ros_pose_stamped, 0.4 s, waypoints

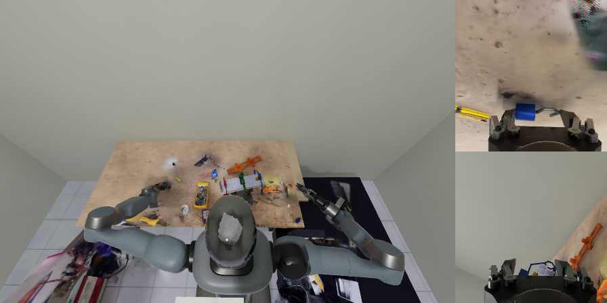R 428 -400 223, 68 73 8, 32 -20 -93, 63. L 552 528 13, 70 8 -71, -11 99 0, 71. Camera -122 -9 1254, 62 3 -78, 1 -100 -3
right_pose: {position: {x: 0.4284, y: -0.4001, z: 0.2229}, orientation: {x: -0.668, y: 0.125, z: -0.394, w: 0.618}}
right_gripper: {position: 0.0628}
left_pose: {position: {x: 0.5524, y: 0.5277, z: 0.0131}, orientation: {x: -0.053, y: 0.923, z: 0.023, w: 0.380}}
left_gripper: {position: 0.0706}

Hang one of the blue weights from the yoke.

right_pose: {position: {x: 0.4284, y: -0.4002, z: 0.2228}, orientation: {x: -0.668, y: 0.125, z: -0.395, w: 0.618}}
right_gripper: {position: 0.0619}
left_pose: {position: {x: 0.5533, y: 0.5261, z: 0.0150}, orientation: {x: -0.048, y: 0.923, z: 0.019, w: 0.382}}
left_gripper: {position: 0.0300}
